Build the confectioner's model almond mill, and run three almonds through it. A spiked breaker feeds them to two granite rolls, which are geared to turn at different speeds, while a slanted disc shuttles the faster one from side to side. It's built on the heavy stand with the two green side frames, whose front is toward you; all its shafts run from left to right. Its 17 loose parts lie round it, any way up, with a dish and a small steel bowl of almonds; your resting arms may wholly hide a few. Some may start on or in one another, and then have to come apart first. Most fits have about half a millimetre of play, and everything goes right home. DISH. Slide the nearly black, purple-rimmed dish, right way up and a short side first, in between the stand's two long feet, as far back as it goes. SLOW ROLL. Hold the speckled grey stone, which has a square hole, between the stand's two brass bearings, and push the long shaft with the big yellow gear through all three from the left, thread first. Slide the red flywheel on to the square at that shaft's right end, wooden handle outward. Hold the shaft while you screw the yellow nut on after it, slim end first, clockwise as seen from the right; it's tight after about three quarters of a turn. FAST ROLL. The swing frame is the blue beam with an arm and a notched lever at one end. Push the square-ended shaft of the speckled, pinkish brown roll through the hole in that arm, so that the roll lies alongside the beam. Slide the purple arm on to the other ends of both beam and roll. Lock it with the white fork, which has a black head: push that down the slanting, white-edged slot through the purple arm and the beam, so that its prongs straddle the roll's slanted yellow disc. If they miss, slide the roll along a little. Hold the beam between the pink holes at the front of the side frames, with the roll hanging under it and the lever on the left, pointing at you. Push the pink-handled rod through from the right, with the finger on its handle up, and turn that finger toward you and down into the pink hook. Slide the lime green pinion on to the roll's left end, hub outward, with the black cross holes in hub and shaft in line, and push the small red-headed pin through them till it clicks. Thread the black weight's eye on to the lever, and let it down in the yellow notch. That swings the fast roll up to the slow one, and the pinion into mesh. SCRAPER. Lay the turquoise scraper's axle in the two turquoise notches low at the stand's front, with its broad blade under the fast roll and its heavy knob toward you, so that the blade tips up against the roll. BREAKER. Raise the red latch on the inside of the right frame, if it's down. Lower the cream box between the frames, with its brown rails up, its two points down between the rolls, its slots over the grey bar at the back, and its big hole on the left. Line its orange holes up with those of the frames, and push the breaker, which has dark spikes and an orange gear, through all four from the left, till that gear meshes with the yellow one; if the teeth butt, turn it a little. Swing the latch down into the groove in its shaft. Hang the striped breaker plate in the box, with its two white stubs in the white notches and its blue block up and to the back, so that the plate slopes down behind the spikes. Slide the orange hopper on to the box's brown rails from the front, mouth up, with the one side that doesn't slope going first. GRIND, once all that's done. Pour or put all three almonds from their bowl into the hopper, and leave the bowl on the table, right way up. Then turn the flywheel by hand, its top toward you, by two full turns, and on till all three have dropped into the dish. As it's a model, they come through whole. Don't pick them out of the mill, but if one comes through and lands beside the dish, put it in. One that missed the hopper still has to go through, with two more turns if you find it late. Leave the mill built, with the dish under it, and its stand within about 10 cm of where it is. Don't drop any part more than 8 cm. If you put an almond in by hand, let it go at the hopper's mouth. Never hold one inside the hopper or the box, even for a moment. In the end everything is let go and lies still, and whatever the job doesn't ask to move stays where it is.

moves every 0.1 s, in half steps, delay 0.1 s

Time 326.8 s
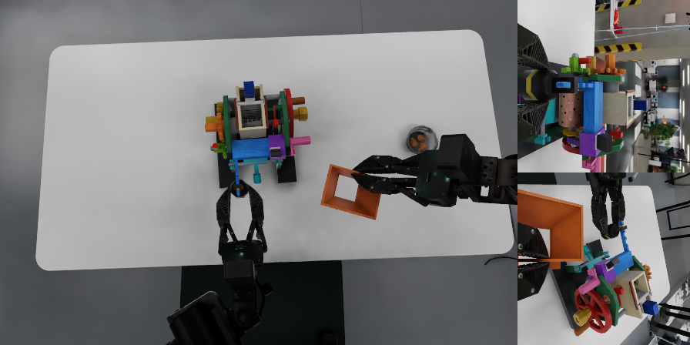C580 R538659279427567517526503597004e626596196 L484683277493526596600499507036e417659167

R462452498504486498498 L500510498
R452436501508482499498 L498510498
R469456505508490501498 L500506498
R461468506506488501498
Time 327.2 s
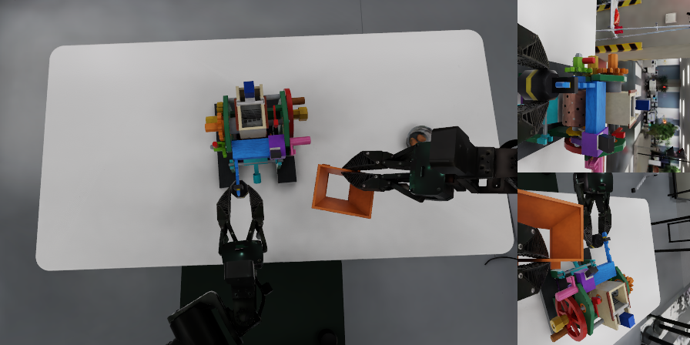C580 R531650279427567512516500599004e623602202 L484685277493526596600499507036e417659167

R445472503504484498498e473560550
R427462503506480501498
R427474509504482498498
R426488513502484496498
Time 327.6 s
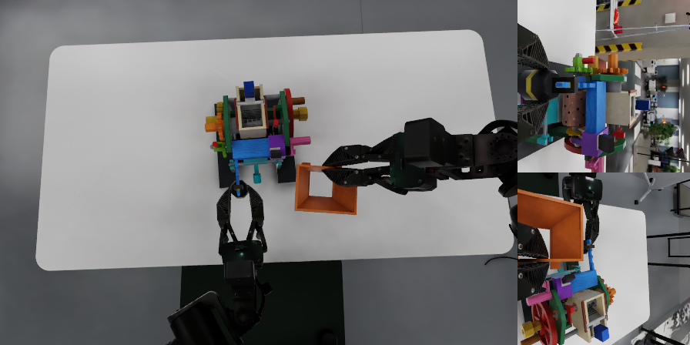C580 R518646280427568504503497600004e617610212 L484685277493526596600500507036e417659166

R424496513500484496498
R455496508500490498498
R459506512498492498498
R449518523496494496498
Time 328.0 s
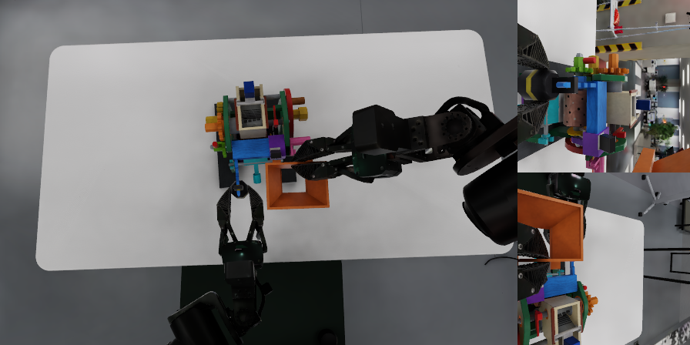C580 R507647282429570498496498600004e608615224 L484685277493526596600500507036e417659166

R434522522496492496498
R462512514498494498498
R472514517
R473518529
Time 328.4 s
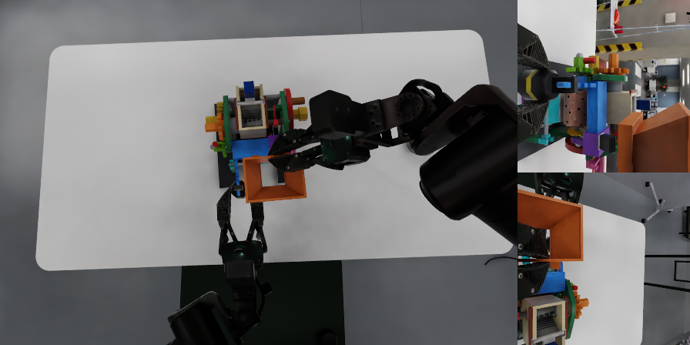C580 R499651286430571495493500600004e600617232 L484685277493526596600500507036e417659166

R467520525
R476516522
R482510516
R488506517
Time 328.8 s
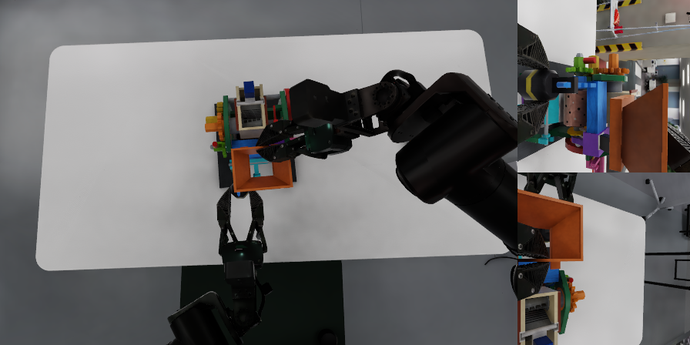C580 R494654290430571495492500600004e596618235 L484685277493526596600500507036e417659166

R492504517
R494504516
R494504516
R494504516
